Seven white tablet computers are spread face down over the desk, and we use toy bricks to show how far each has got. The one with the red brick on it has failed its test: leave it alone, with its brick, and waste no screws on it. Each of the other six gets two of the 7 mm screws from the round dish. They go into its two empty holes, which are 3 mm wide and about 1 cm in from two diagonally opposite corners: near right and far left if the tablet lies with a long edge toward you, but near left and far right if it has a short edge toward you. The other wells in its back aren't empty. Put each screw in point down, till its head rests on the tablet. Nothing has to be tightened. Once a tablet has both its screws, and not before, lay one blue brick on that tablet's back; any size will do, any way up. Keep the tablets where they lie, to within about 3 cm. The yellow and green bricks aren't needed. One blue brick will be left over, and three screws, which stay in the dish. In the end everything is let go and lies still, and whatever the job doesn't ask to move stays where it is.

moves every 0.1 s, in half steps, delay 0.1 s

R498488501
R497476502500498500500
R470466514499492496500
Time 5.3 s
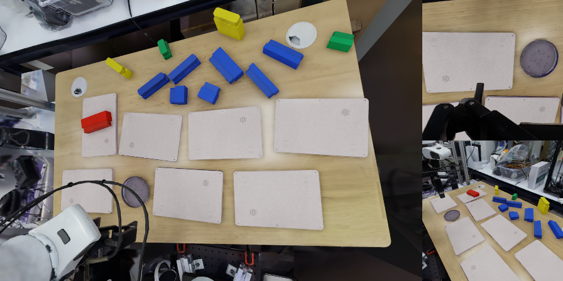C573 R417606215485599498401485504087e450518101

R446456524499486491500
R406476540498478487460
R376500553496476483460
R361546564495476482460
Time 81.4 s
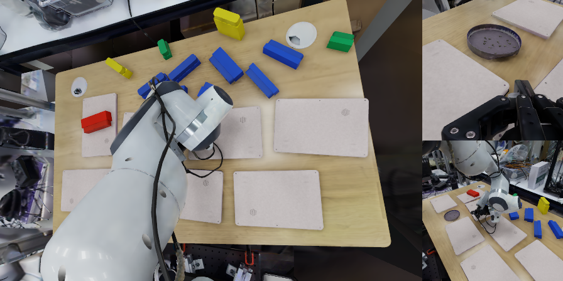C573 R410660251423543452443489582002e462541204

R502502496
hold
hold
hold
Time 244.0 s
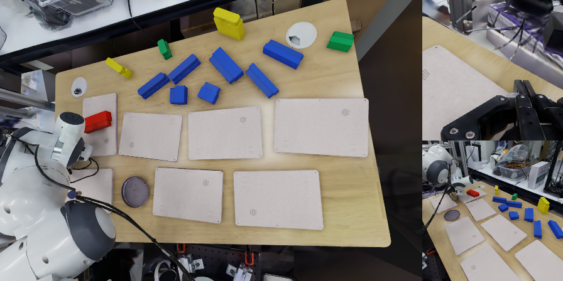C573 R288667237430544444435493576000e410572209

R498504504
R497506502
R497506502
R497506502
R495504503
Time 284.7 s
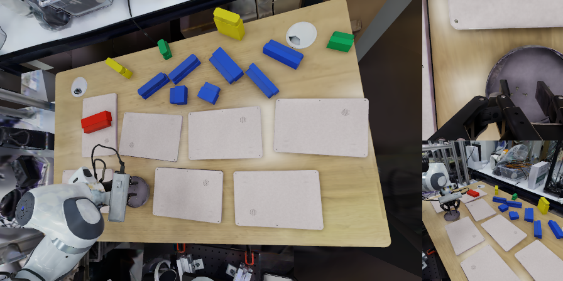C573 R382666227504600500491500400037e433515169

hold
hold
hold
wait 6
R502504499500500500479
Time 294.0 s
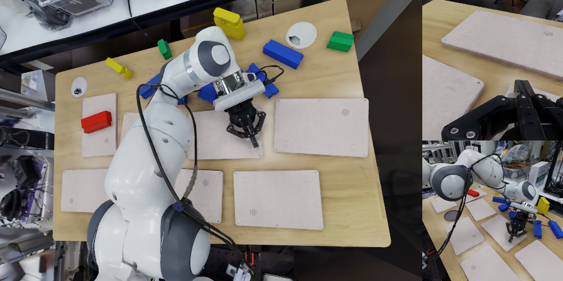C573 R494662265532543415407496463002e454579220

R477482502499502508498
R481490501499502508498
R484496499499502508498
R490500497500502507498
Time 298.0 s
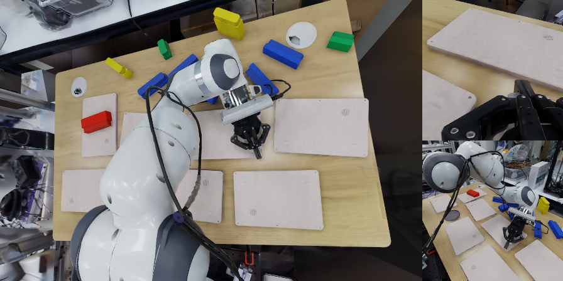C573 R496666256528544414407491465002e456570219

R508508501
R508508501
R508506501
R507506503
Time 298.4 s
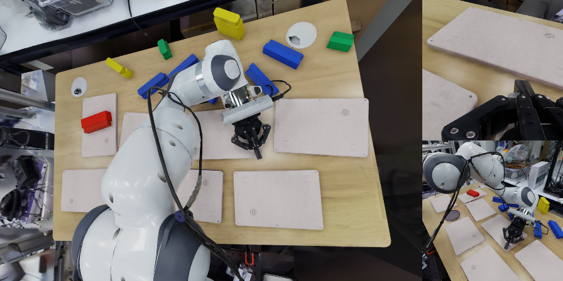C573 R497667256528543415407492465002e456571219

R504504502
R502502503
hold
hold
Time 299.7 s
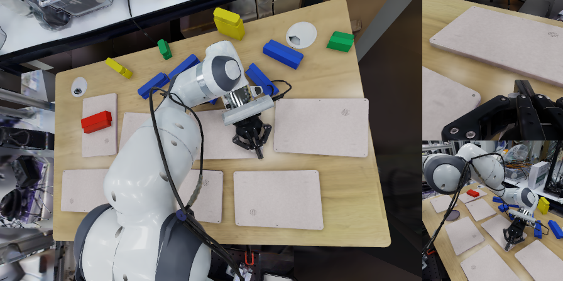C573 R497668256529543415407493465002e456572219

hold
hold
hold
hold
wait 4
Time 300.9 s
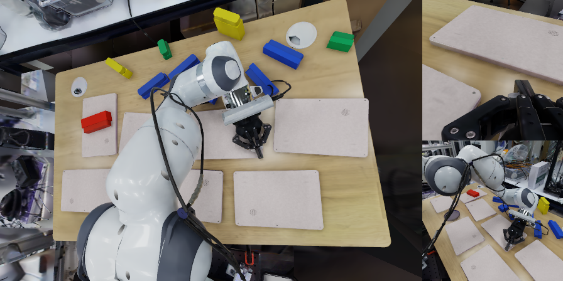C573 R497669257529543415407493465003e456573219

R500494500500500500508
R500492503500500500514
R503492505
R503490505500500500524
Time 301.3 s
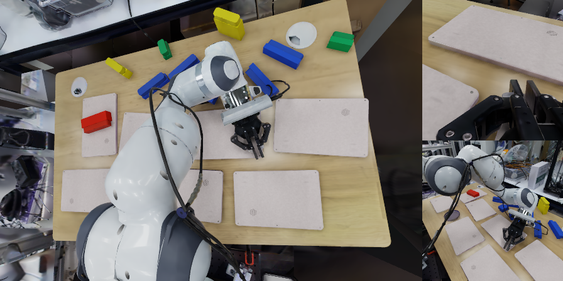C573 R496668257529543415407492464016e456573219

R503490505500500500521
R502490503500500500519
R504492502500500500512
R504492502
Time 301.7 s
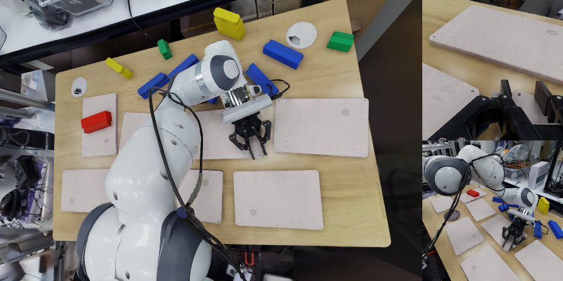C573 R496668257529543415407493464037e456573219

R503492500
R503492500
R503492500
R502492499
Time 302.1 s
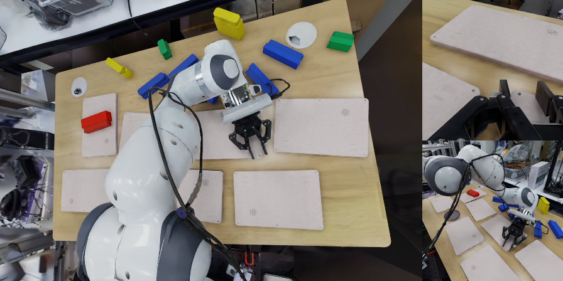C573 R497668258529544415407493464037e456573219

R502494499
R500494497
R500494497
R500494497
R499496498
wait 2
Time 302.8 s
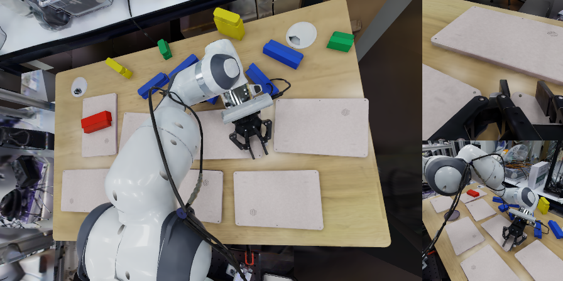C573 R497667257529543415407492464037e456572219

hold
R499486498
R497474500502498503500
R485458496507496510500
R471446491512492516500
R435442477518488526500
R403446466527484535500
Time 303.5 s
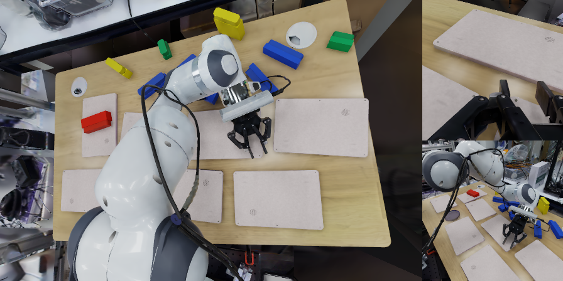C573 R493661259529549418409487460037e455562215

R368456451532482539500
R343462437534480542500
R329470425534478542500
R325476418534476542500
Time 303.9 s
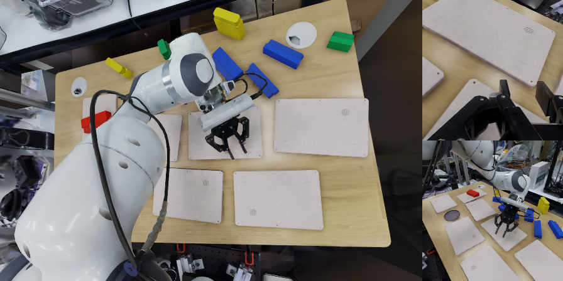C573 R475656257527564428417478449037e452545207

R322484415535476539500
R322490415535476536500
R325494418536474533500
R324496421535474532500
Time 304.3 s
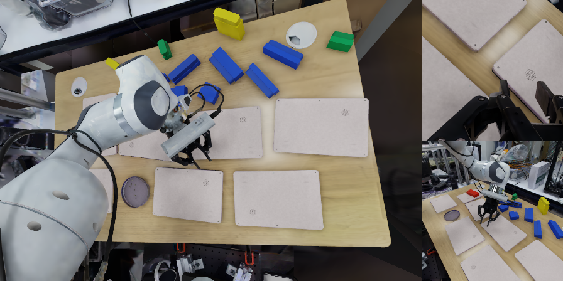C573 R447654249522579443430472435037e447528193

R327500424536474531500
R329502427536474531500
R332506432537472528500
R336508434537470528500
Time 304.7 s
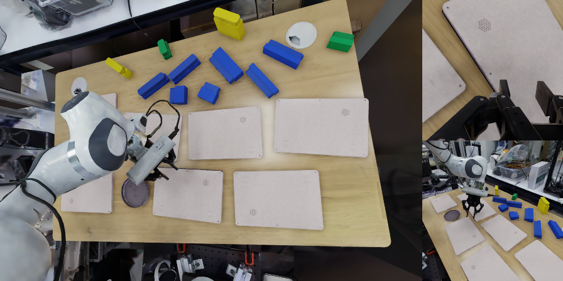C573 R416655240516591462447476419037e440519179

R340512439538468527500
R344516441540468526500
R364522446539468524500
R382526451537470521500
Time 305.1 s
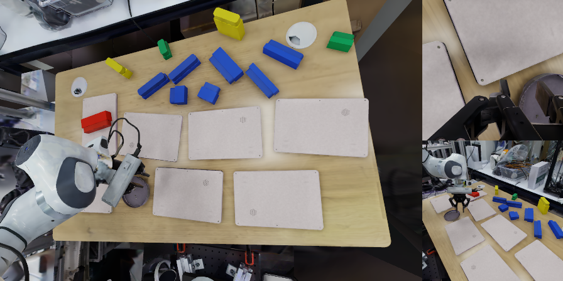C573 R393657234511597480465485408037e436516172

R419530464532478517500
R447532476528482512500
R475530486523490508500
R487530492516494506500
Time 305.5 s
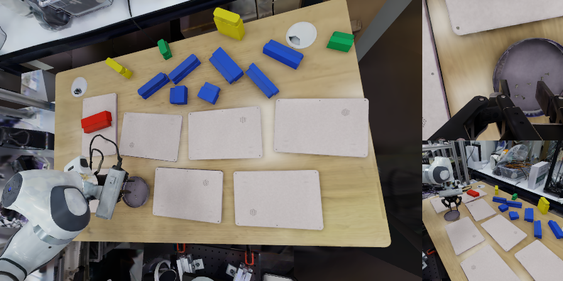C573 R381662230505600495479496402037e433515169

R494528495511498505500
R495526496508502504500
R495522496505504504500
R498520497504504502500
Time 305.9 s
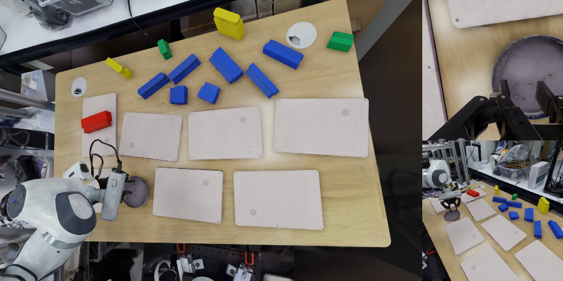C573 R381664229505600498481499402037e433516170

R498516497502504503500
R498512497502506503500
R496510498504506502500
R496510498504506502500
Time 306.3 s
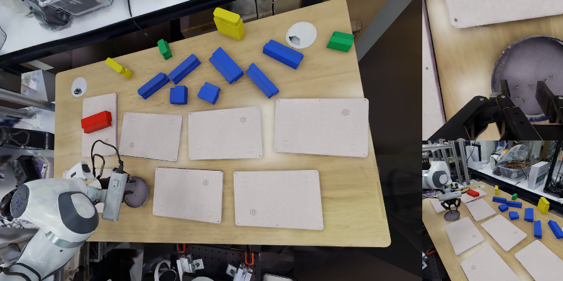C573 R381665229505600498481499402037e433516171

R496510498504504502500
R498508497
R499506496
hold
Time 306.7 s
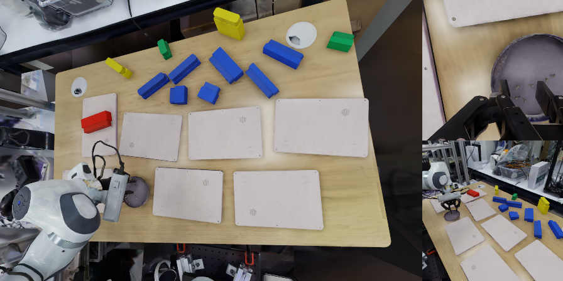C573 R380666229504600499479500402037e433516171

hold
hold
hold
hold
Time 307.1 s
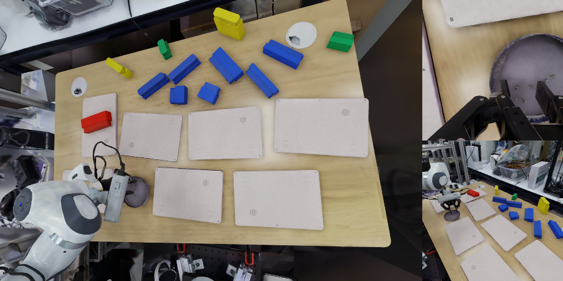C573 R380666229504600499479500402037e433516171

R501500502500500500475
R501500502500500500475
R501502502500500500478
R500504500500500500489
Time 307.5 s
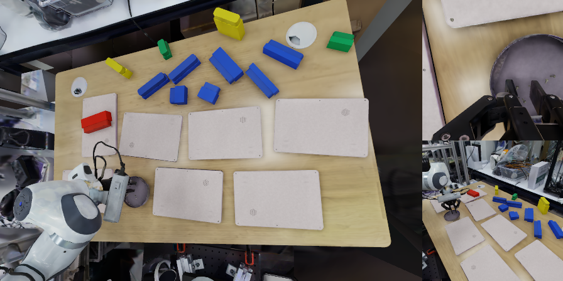C573 R380666229504600499479500402013e433516171

R498508501
R498510501
R497514500
R497518500
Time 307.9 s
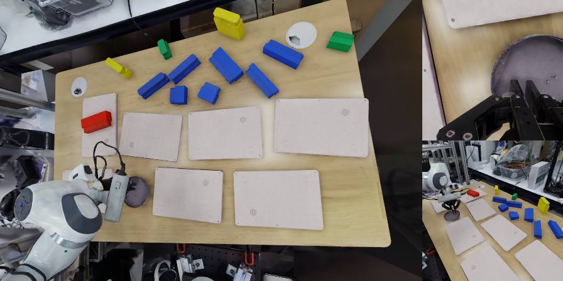C573 R381667229504600500479501402012e432517172

R497518500
R497518500
R497516502
R497514502
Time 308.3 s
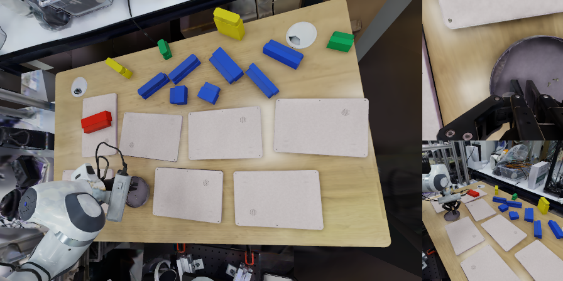C573 R381669229504600500479500402012e432517173

R497512502
R495510503
R495510503
R495508503
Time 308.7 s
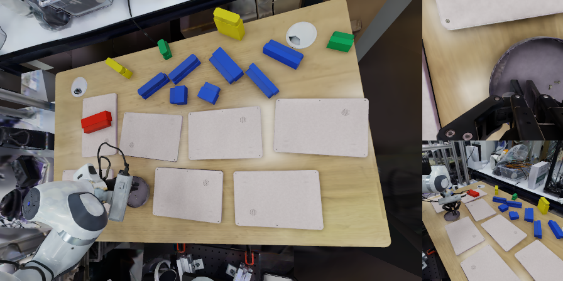C573 R381670229504600500479500402012e432518174

R495508503
R495508503
R495506503
R495506503
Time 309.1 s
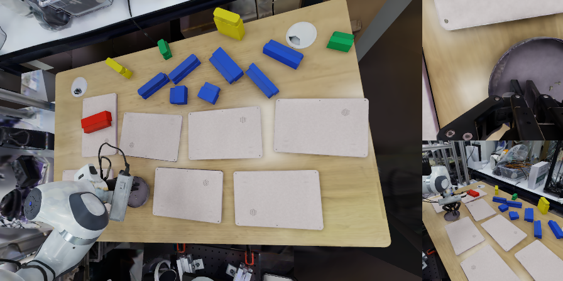C573 R381671228504600500479500402012e431518175

R495506506
R495506506
R495506506
R495506503
R495506503
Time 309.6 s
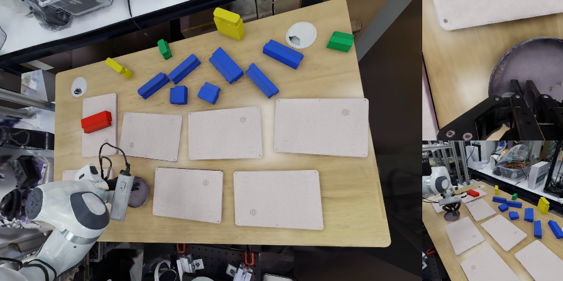C573 R381672228504600500479500402012e431518175

R495504503
R496504505
R496502505
R496502505
R496502505
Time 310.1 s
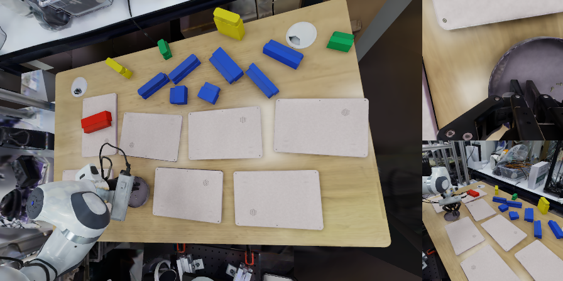C573 R381672229504600500479500402012e431519176

R497502502
hold
hold
hold
R500502500500500500488
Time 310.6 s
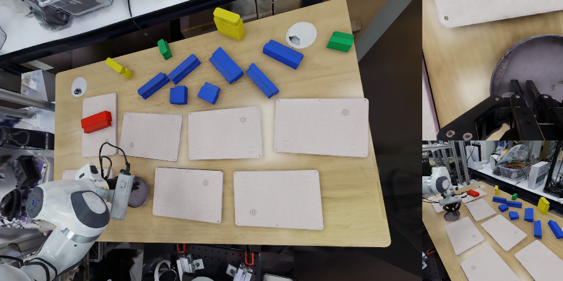C573 R380672229503600500479500402012e431519176

R500502500500500500488
R500502500498500501490
hold
hold
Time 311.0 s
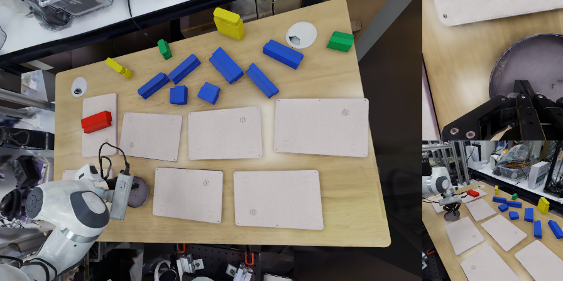C573 R380672229503600500479500402002e431519176

hold
hold
hold
hold
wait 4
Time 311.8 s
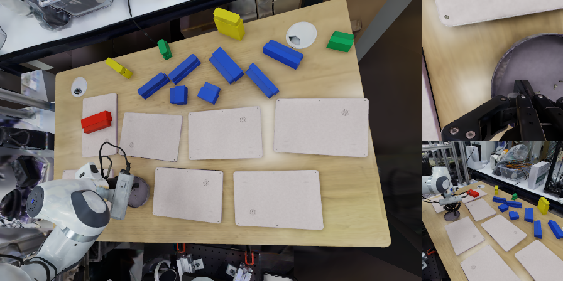C573 R380672229503600499478500402002e431519176

hold
R500488497
R502476499499500498498
R509450499494506495498
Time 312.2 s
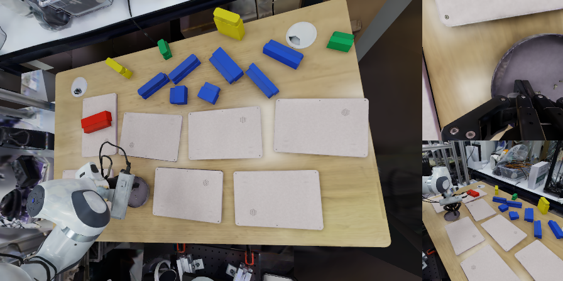C573 R380672230502600499478499402002e432519176

R514426500490510492498
R538404505482516485497
R563392509476520480498
R598396517470526475498
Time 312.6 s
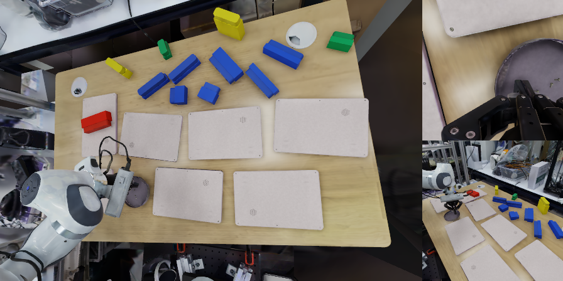C573 R387663231508599486469489406002e434517174

R620406521466530473497
R638424525465534471498
R647438528464534469498
R648452530464532467497
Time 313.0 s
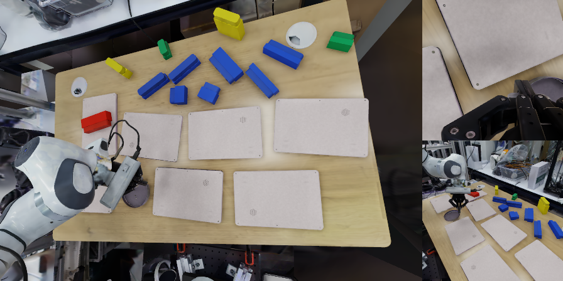C573 R409653235517592465451477416002e439517175

R649464534465530464498
R653476539466528458498
R654484545466528455498
R654490548467530450497
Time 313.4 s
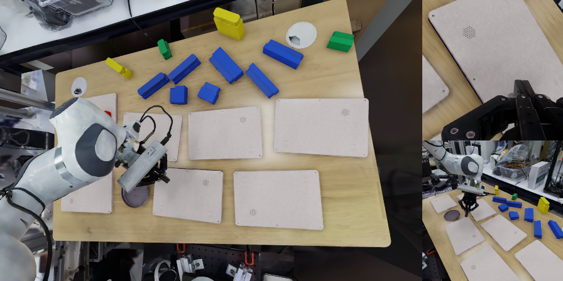C573 R433651239524580445436471429002e443523185

R653492551468528447498
R649498552468526444498
R643502553468526441498
R622508551471522442497
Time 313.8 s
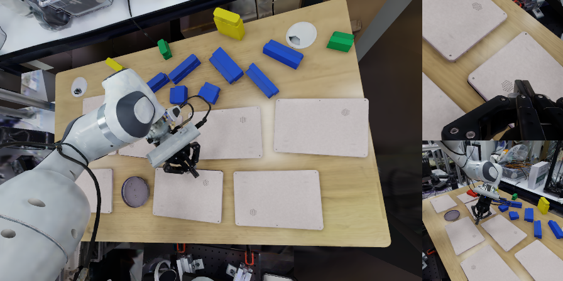C573 R457653244531562428421475444002e446535199

R603514549472520444498
R573516544479514449497
R549514539483510455498
R526508533491504463498
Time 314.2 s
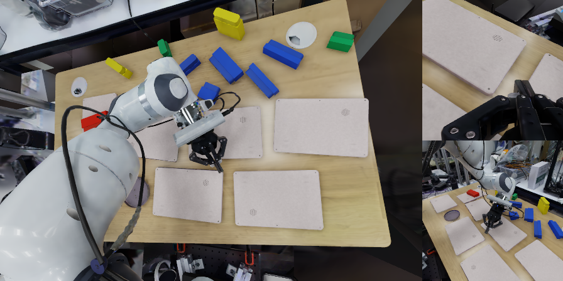C573 R469659246534547419414481453002e447548210

R512500531495502469498
R502490528499498474498
R498482526501498477498
R499476523502496479498
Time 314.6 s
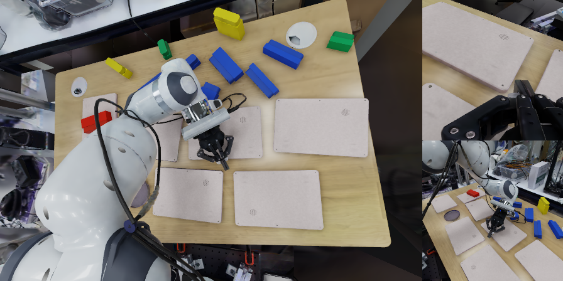C573 R470664248535542416412485455002e447557214

R499474520503498480498
R500470517503496480498
R502468516505496482498
R502468516505496482498
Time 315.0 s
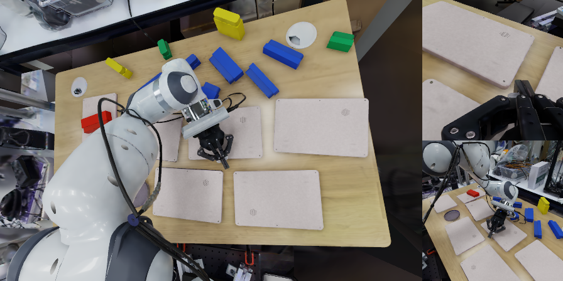C573 R470665248536542416412485455002e446559215

R500466514505496482498
R500466514503496483498
R498470511502498486498
R499478508503498490498
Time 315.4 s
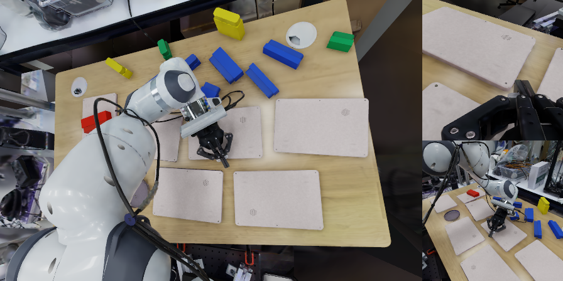C573 R470662250539540417412490454002e445559215

R500488503
R503492498
R504496495
R504496495
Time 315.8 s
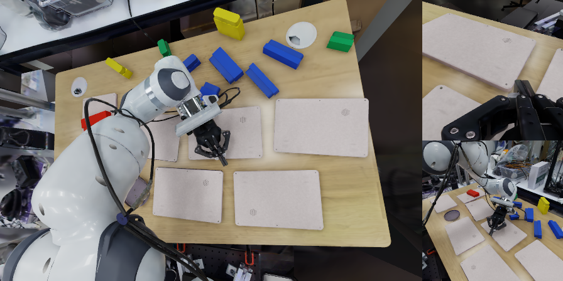C573 R470661251541540418412494453002e444559215

R501498494
R498498494
R498500494
R498500494
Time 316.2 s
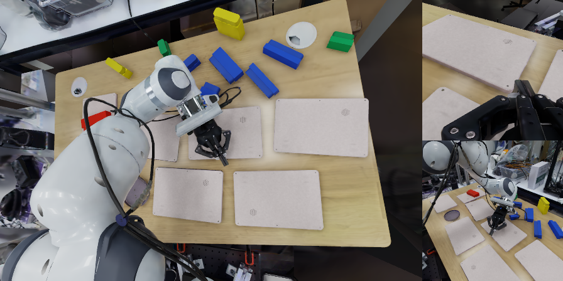C573 R471660250540540418412494454002e444558215

R499502496
hold
R498504501
R497504502
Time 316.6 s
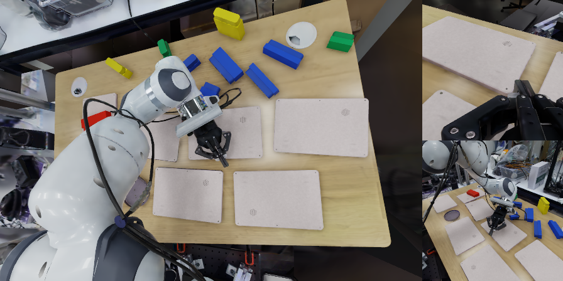C573 R471660250540539417412493454002e444558215

R498504504
R498504504
R500504503
R500504503
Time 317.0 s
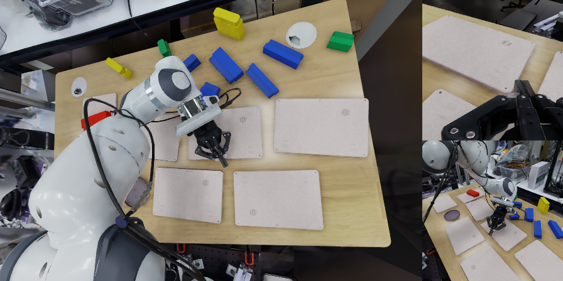C573 R471660250540540417412493454002e444557214

hold
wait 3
R508502490
R515504482
R524506471
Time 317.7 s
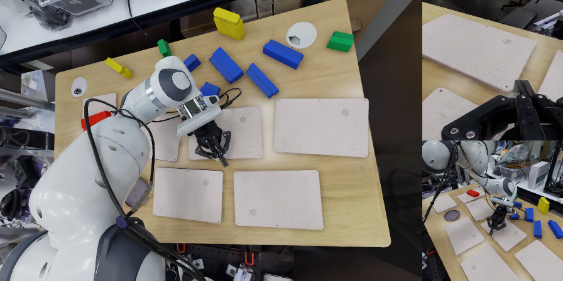C573 R471661249540540418412493454002e445557214

R531504464
R531504464
R531504464
R526506472
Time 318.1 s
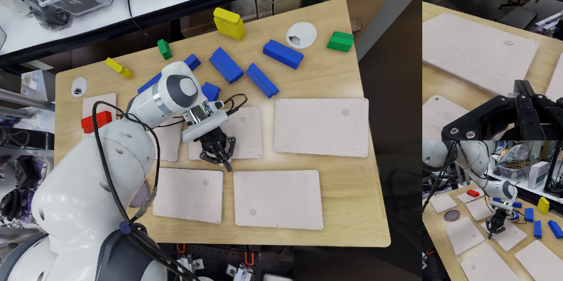C573 R474663245538541417411492455002e447555213

R521506478
R517508486
R514508492
R512508496
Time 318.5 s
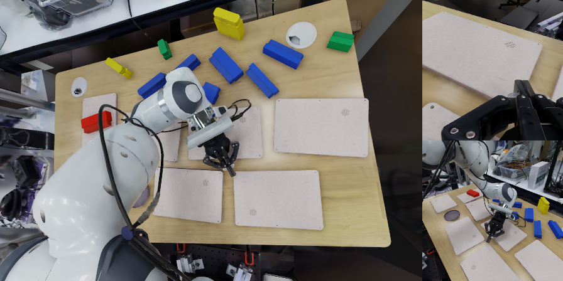C573 R476665242538541417411491455002e447553213

R512508499
R512508499
R513508501
R513506501
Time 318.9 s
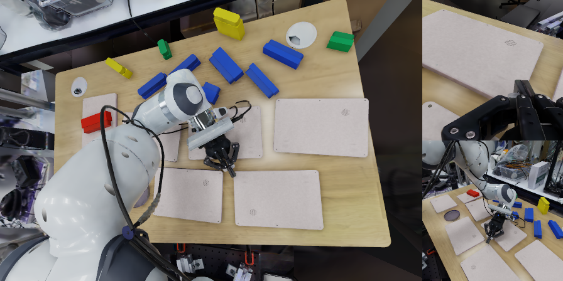C573 R476666241538541417412491454002e448554213

R511506502
R511508502498498494498
R511508502498498494498
R512508504498498494498
R512510504498498494498
R512510504498498494498
R512512504
R512512504
R510512503
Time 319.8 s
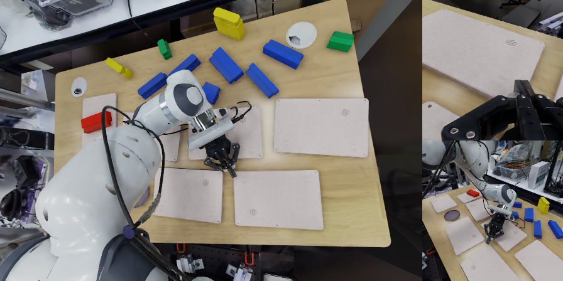C573 R476666241539541417412491454002e448554213

R509510506
R507508507
R506508508
R503506508
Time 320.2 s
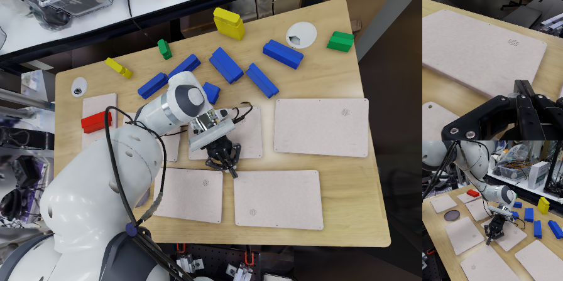C573 R477667241540540417412492454002e448555213

R500504507
R498502504
hold
hold
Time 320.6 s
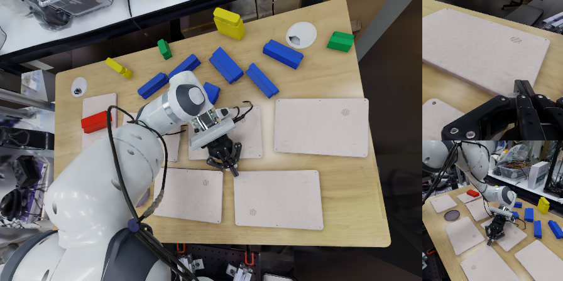C573 R477668242540540418412493453002e447556214

R500498497
hold
hold
R500500497
hold
hold
R499502498
hold
hold
R499502498
R499504498
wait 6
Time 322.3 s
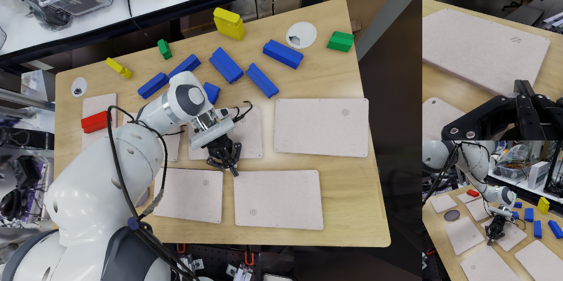C573 R477669242540539417412493453002e447557214

hold
hold
R500498500501502502514
R500494500501502502508
R498492501501500502513
